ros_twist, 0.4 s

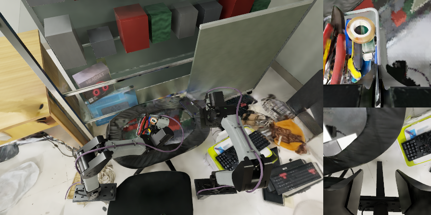R 274 -287 558, 40 2 -92, 5 -100 0, 56. L 295 -13 474, 84 -9 -53, -24 -94 -22, 3. Camera -150 -11 1383, 56 -4 -83, -5 -100 1

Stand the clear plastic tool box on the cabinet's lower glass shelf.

right_twist: {linear: {x: 0.000, y: 0.000, z: 0.000}, angular: {x: 0.00, y: 0.00, z: 0.00}}
right_gripper: {position: 0.055}
left_twist: {linear: {x: 0.002, y: -0.001, z: 0.000}, angular: {x: 0.00, y: 0.01, z: 0.00}}
left_gripper: {position: 0.000}
